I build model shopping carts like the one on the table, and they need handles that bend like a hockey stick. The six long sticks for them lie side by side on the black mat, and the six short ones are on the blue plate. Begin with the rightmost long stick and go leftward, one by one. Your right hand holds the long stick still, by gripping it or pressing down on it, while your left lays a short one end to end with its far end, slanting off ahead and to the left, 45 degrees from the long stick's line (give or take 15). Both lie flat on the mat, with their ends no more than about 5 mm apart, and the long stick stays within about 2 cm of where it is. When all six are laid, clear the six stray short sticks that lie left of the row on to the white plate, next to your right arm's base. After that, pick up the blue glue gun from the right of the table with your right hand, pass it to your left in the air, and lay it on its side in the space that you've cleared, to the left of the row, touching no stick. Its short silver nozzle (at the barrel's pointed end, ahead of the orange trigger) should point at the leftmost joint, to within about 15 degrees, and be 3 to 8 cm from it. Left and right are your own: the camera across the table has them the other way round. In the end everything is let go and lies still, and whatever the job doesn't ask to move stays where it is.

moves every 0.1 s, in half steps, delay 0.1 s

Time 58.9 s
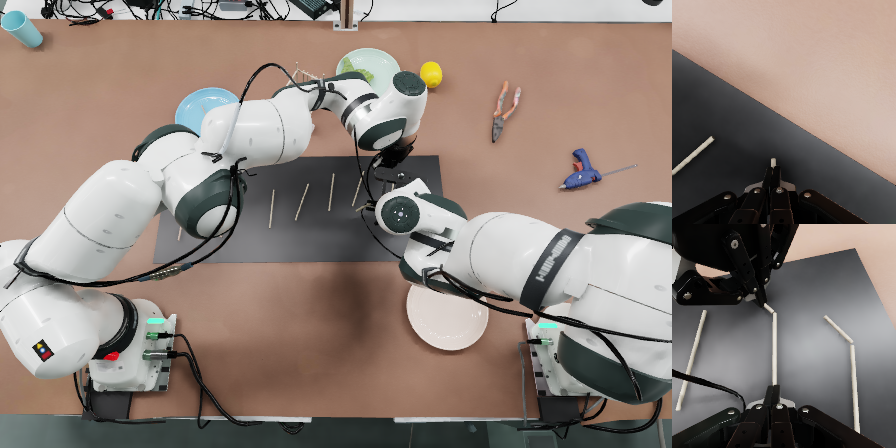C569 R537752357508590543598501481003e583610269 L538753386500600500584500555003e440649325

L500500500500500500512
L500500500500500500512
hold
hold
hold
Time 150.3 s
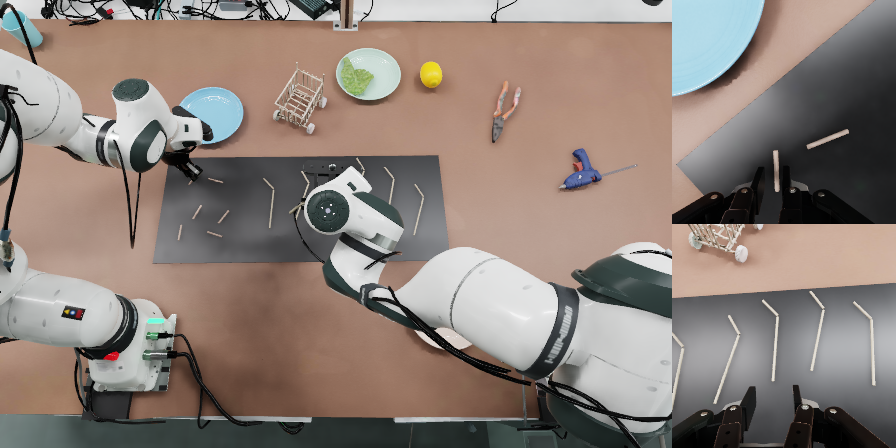C569 R498730351501590544600500497040e580616256 L400751380500600500579500439021e384593311

L500496496
L500500496
L500502496
L500508496
L500512496
L500516496
L500518496
L500520498500498500494
L500520500500498500494
L500520500500498500494
L500522502
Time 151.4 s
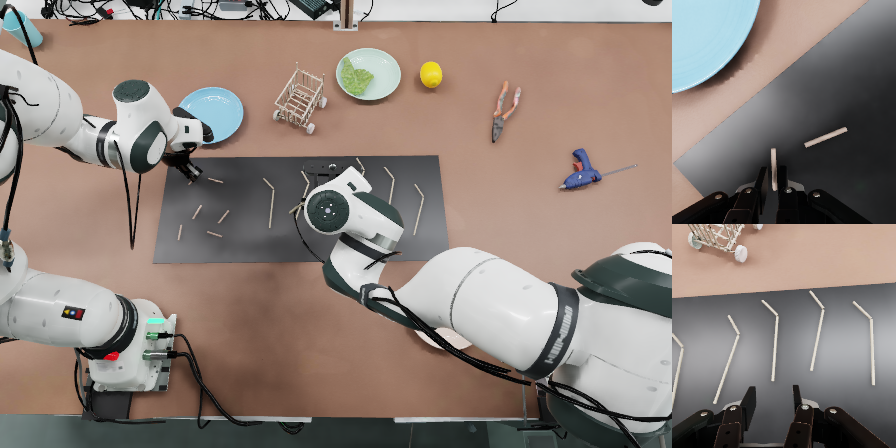C569 R498730351501590544600500497040e580616256 L400751379500600500579500439015e384593311

L500522502
L500520502
L500520502
L500518504
L500518502
L500514502
L500508504
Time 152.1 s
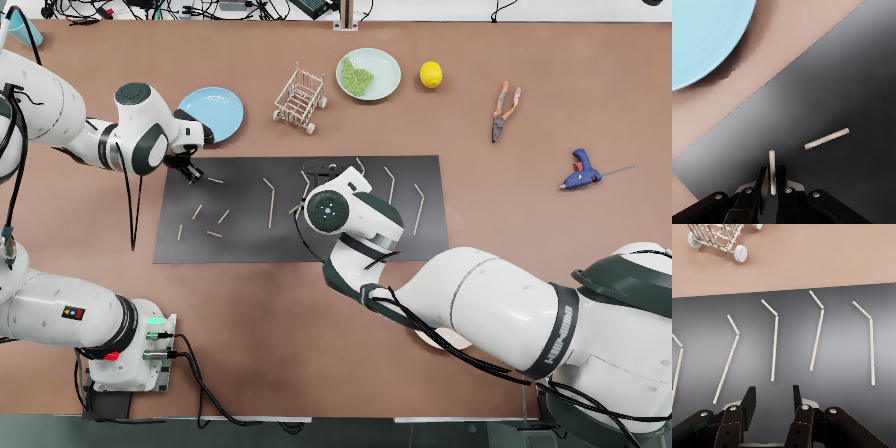C569 R498730351502590544600500497040e580616256 L400753379500600500579500439015e384594312

L500500504
L500498506
L500498506
L500498506
L500498506
L500498506
L500498506
L500498506
L500498506
R528490503500514500500 L500498506500498502485
R558482510502526500500 L500498506500498502485
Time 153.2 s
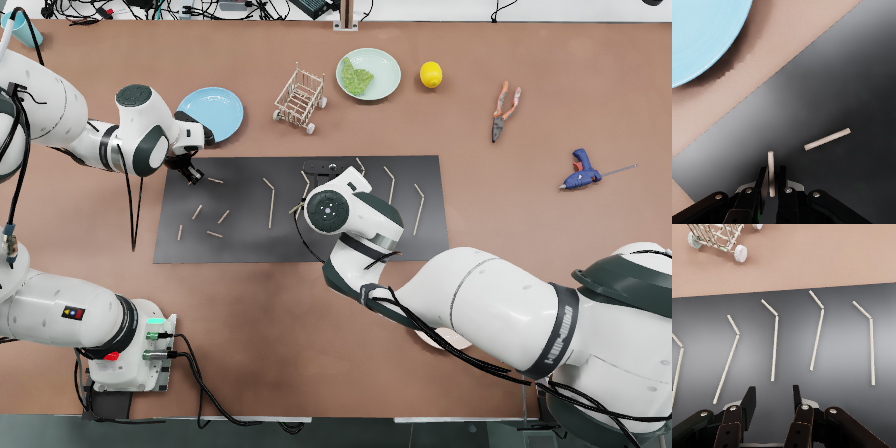C569 R499730351502590544600500496040e580616256 L400754379500600500579500439015e384595313

R567478511502530500500 L500498506500498502486
R578478509504532500500 L500468506
R586482507504534498500 L498438504
R588486505502534498500 L496416502
R592486506502536498500 L511398486500504502496
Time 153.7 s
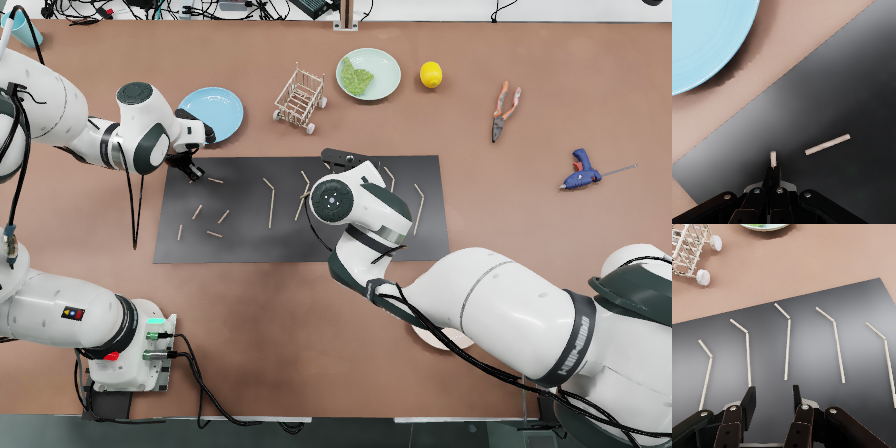C569 R509725354512589544597499476040e582615253 L401752380500600500580500440003e384594312

R594484508504538500500 L529390473
R590484508504536500500 L541396462500506500496
R590486508504536500500 L558420446500510500496
R590486506504536500500 L567446435500512500496
R588488507504536500500 L571466429500514500496
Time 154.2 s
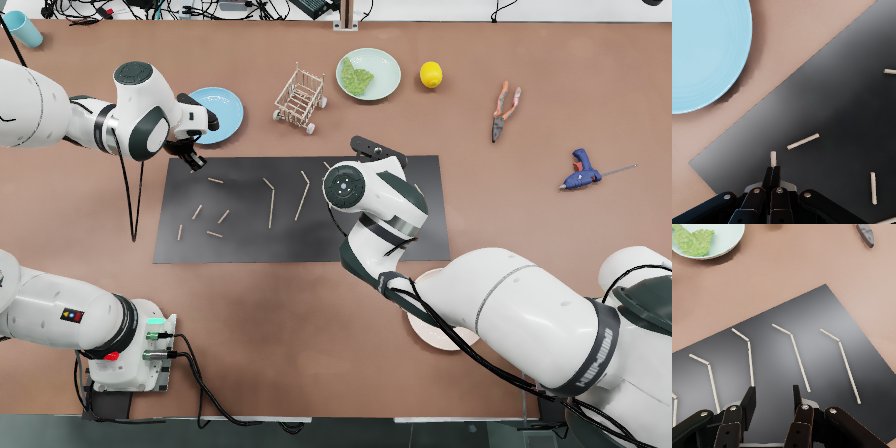C569 R524720357523588542589499454040e585613250 L408738380500600501578501437004e384589300

R590488508504536500505 L575478427498514500496
R590490508504538498505 L575482429498514502496
R590492510504536498500 L573482433500514502496
R590492510506538498500 L571480433500514502496
R593494512506538498500 L571480435500514502496
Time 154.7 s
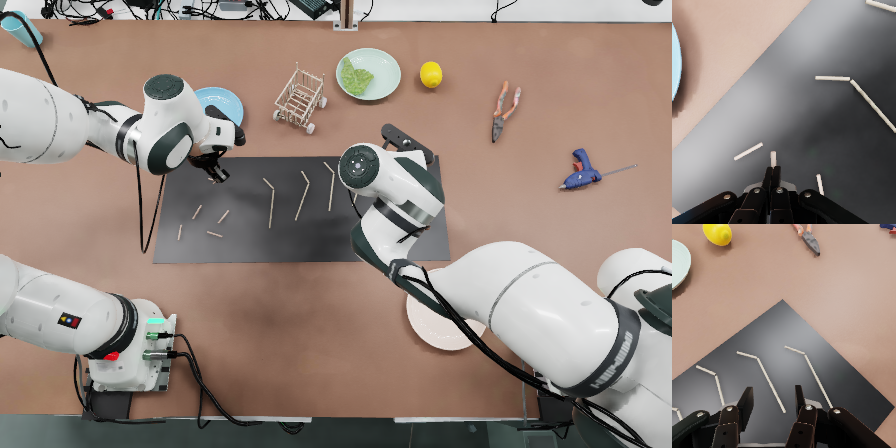C569 R539716359533587536576498435045e587611249 L425737370500600501571500430004e387588296

R592494510508536498500 L568480437502514502496
R593496512508536498500 L568480439502514502496
R595496512510538496500 L568480439502516502496
R595498514510538494500 L566480443502516502496
R597498516510538494500 L568480447502516502496
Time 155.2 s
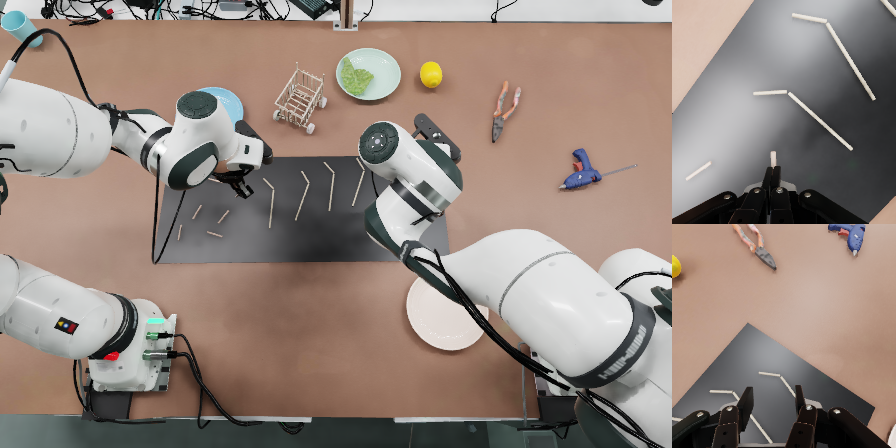C569 R554714360541587527558498418045e588610249 L441737360500600501564500423004e390588294

R597500518510536492500 L570480451504516502496
R597502518508536492500 L572480455504514502496
R599504520508538490500 L574482455502516502496
R601504522508538490500 L576486457502516504496
R601504522508538490500 L572490459502516504496
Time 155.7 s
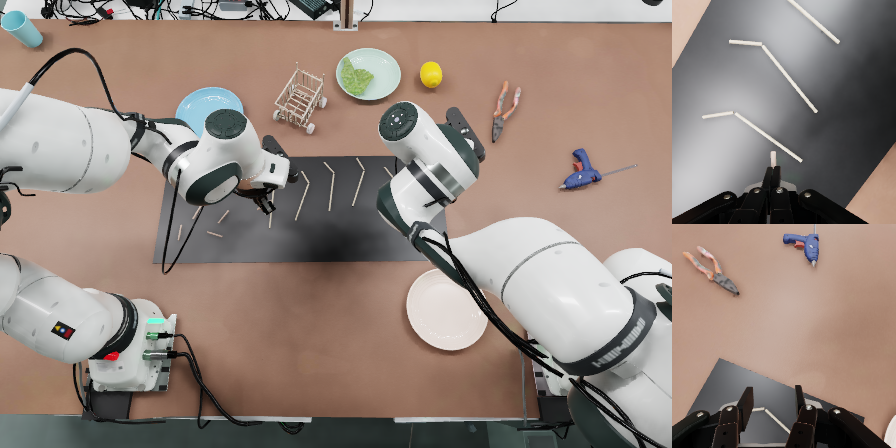C569 R569713361549586517537497407045e587611250 L456736351502600502556501417004e393588292

R601506522508538492500 L574496459500516506496
R603506520508538492500 L576500459500516506496
R601506518506538492500 L577502461500516506496
R601508520506538490505 L581502461500518506496
R601508522506538490505 L581500461500518506496
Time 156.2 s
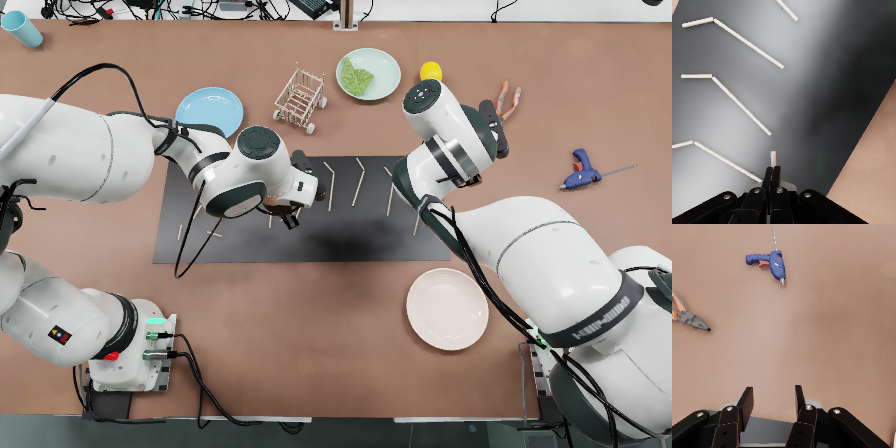C569 R584713364554584505514497401045e584612254 L471735342502600503548502412004e397589293

R599508522506538490500 L579500463500516506496
R601508524506538490500 L581498463500516506496
R599510526506538490500 L581500463500516506496
R597510526506538490500 L581500463500516506496
R595512528506538488500 L583500463502518506496
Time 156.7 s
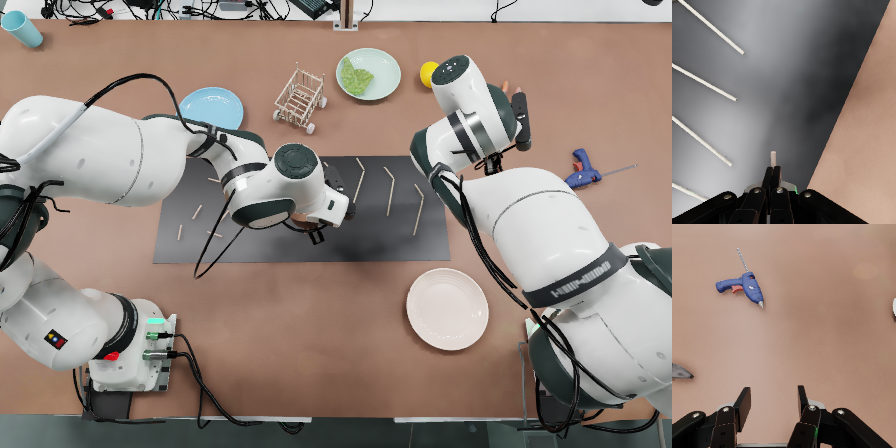C569 R600713367556583492490497401050e581613262 L487735333502600503539502408004e403592296

R593512530504538488500 L583498463502518506496
R587514533504538488500 L581498465502516506496
R586514537502538488500 L583498465502516506496
R584514541502538488500 L585498465502516506496
R582514541500536490500 L583498467502516506496
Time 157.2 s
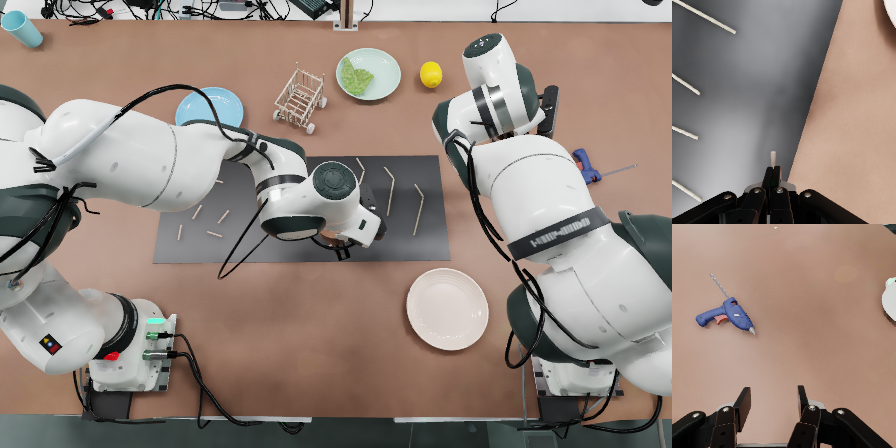C569 R616714372554581478466498406050e578616274 L502735325502600504529503404004e411596299

R582514543500536490500 L585498465502516506496
R582516545498538490500 L587498465502516504496
R580516545498538490500 L585498467502516504496
R580518547498538490500 L587498467504516504496
R580520549498538490500 L587496467504516506496
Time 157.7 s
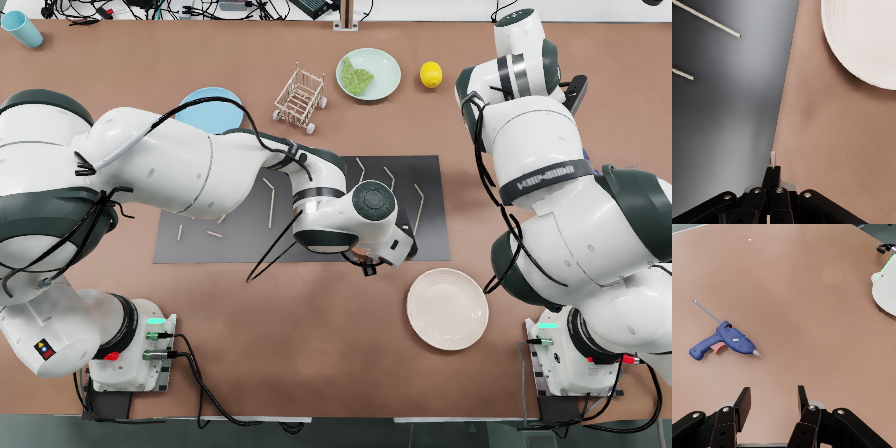C569 R629714378549580465445497417050e577619290 L518735316502600504520503402004e420602301

R578520547496536490500 L587496467504516506496
R578522547496536490505 L589494466504516504496
R580522549496538490505 L591494468504516504496
R578524549496536490500 L589496470504516504496
R580524549496536490500 L591494470504516504496
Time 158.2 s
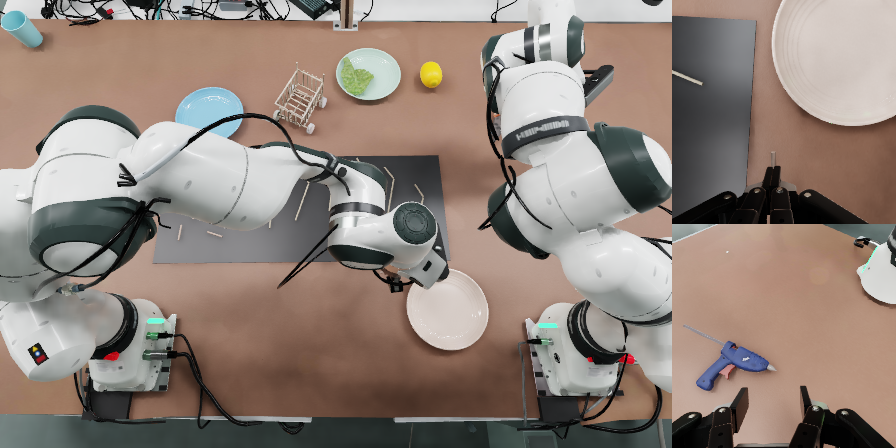C569 R642716386540578452426496432054e581624309 L533736308502600504510504401004e429609302

R580524549494538490500 L593494468504518504496
R578526549494536490500 L591494470504518504496
R580526551494536490500 L593494470504520504496
R580526551494536490500 L595494470504520504496
R578526551494536492500 L593494472502520504496
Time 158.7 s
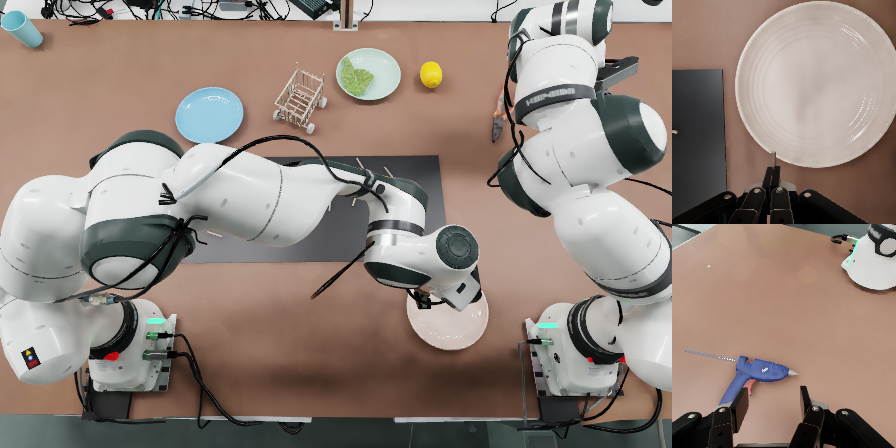C569 R656717393529576442412497452054e590632327 L549736299502600505502505400004e439619300

R578534549494536492500 L595496474502522504496
R578542549494538492500 L597498474504522502496
R574546547494536492500 L595498476504522502496
R562562540496524494500 L585510483504518502496
R547570532496514494500 L572518489504514502496
